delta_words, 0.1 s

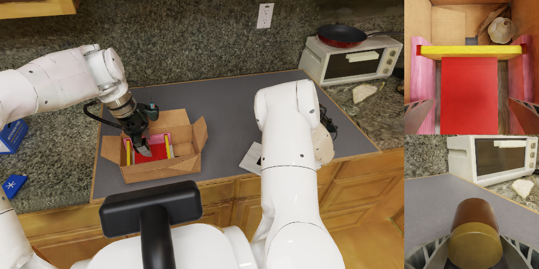R 441 651 776, 38 26 89, 92 0 -39, 49. L -170 590 561, 26 97 4, 20 -1 -98, 78. Camera 735, 0 69 72, 100 0 0

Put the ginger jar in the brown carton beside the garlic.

R close 44 L right 2 up 35 away 2 tipaway 1 close 1
